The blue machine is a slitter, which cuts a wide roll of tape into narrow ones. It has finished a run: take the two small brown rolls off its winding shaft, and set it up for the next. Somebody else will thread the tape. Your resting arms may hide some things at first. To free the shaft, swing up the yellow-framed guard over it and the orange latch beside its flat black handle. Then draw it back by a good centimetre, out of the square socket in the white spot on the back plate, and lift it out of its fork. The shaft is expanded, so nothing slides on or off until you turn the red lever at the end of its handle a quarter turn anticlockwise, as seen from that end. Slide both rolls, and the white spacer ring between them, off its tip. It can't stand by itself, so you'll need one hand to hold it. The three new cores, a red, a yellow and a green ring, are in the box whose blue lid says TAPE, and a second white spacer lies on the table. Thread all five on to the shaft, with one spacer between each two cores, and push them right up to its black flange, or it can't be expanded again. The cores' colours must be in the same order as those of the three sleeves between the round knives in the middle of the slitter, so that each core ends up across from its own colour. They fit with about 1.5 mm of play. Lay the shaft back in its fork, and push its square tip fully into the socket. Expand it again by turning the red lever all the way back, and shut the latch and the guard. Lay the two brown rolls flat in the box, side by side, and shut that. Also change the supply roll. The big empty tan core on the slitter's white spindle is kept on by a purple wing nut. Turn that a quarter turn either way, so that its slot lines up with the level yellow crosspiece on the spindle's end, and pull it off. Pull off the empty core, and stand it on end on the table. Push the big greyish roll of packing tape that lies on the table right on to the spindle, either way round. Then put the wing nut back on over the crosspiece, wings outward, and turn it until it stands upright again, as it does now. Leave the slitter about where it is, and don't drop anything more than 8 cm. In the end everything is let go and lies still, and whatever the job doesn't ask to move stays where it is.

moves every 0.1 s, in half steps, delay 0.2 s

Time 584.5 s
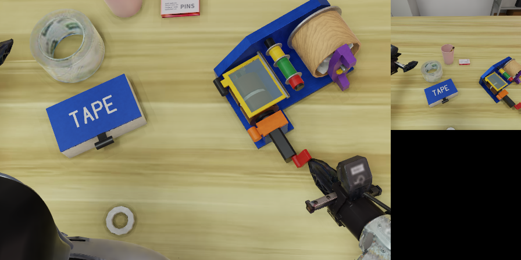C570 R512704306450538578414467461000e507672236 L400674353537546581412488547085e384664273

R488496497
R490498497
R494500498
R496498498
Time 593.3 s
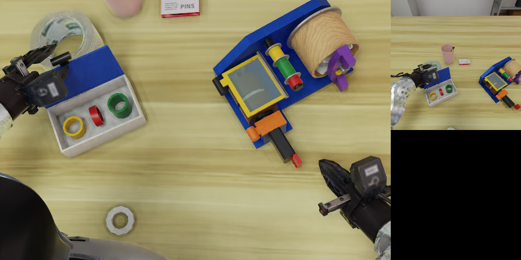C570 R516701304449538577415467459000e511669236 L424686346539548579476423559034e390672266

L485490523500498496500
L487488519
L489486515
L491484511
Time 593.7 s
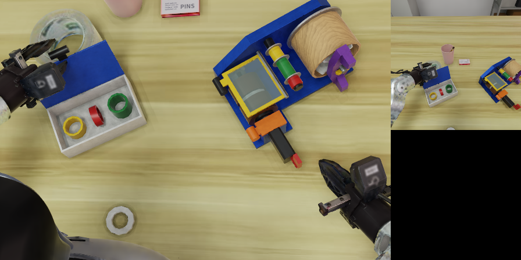C570 R516701304449538577415467459000e511669236 L423687348539550578475425561034e390672268

L491482511
L491482511
L491482511
L494486508
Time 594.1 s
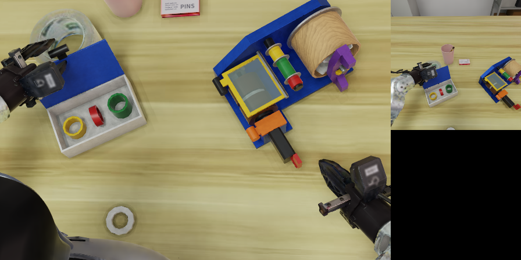C570 R516701304449538577415467459000e511669236 L423687349539550578475425561034e390672269

L496492506
L498496504
hold
hold
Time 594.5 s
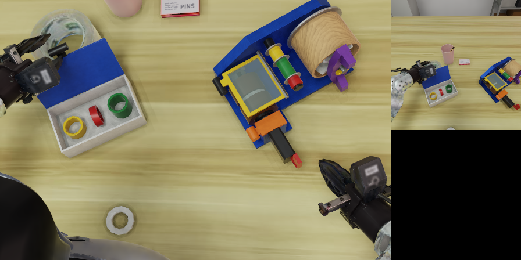C570 R516701304449538577415467459000e511669236 L422685350539548579474424559034e390671269

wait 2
L500496492
L497492482
L499488476
L499488474
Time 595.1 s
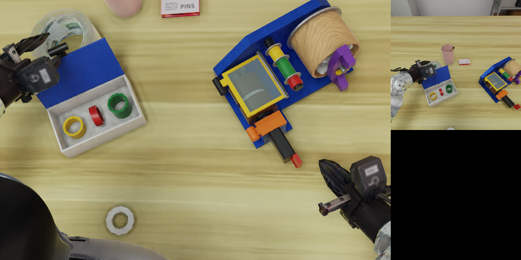C570 R516701304449538577415467459000e511669236 L422685350539548579474424559034e389671269

L499488476
L497490478
L501494482
L503498486500502502500
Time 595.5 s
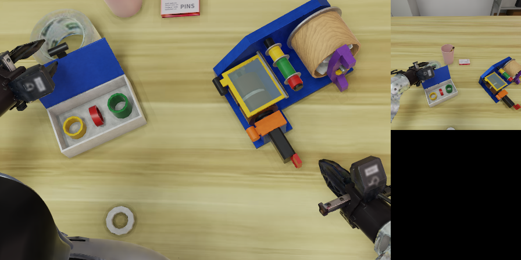C570 R516701304449538577415467459000e511669236 L421682345539547579474423559034e388671266

L511504489502504504500
L516510491502506506500
L532516490506510508500
L544522490511514509500
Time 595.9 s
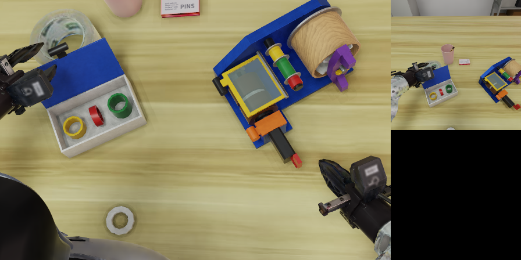C570 R516701304449538577415467459000e511669236 L422681344539547579475423558034e388671265

L561528487515520511500
L573536484517524515500
L555528485511518511500
L557530485513520511500
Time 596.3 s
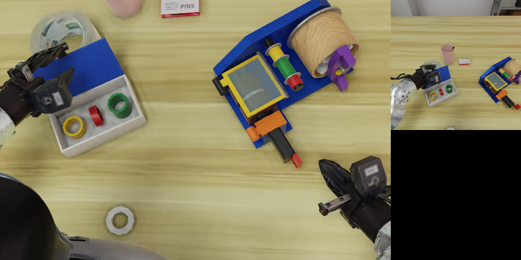C570 R516701304449538577415467459000e511669236 L430683343544543579484417554034e389672265

L565528485517522513500
L565530485517522513500
L569530482517524513500
L575534480519526513500
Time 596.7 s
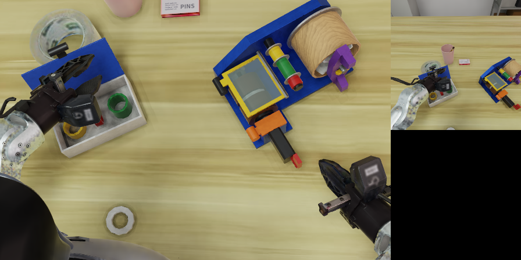C570 R516701304449538577415467459000e511669236 L441688341551538577497411546034e392674265

L569530480517524513500
L569532478519524513500
L575532478521526513500
L567530479517524513500
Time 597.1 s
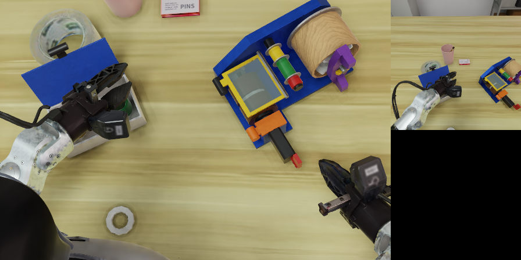C570 R516701304449538577415467459000e511669236 L451692339557534575507407537034e395675267

L569534478517524513500
L575536476519526513500
L565532479517524513500
L559532479515524513500
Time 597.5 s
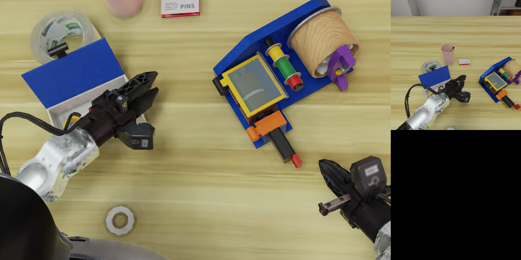C570 R516701304449538577415467459000e511669236 L462697337564530570518405525034e399676270

L553528481515522511500
L551526481512520509500
L543524482510516507500
L533516484508512506500
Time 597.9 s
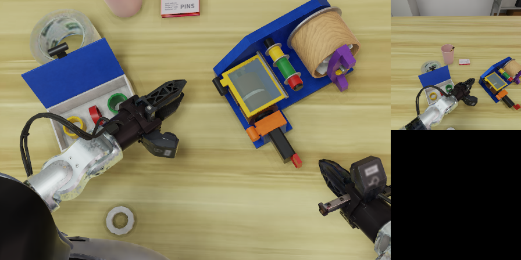C570 R516701304449538577415467459000e511669236 L471701335570528565527404513034e403676273

L529514484506512504500
L527510487506512504500
L529510486506512504500
L527510487506510504500
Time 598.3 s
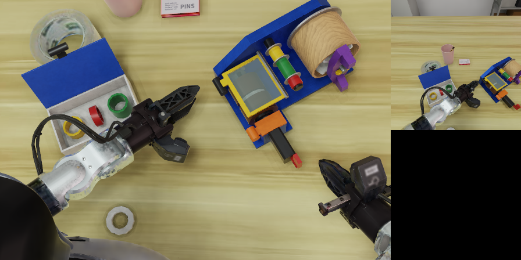C570 R516701304449538577415467459000e511669236 L475704334573528562530405507034e406676275

L527510487506510504500
L527510487506510504500
L523506487504508504500
L517504487502506502500
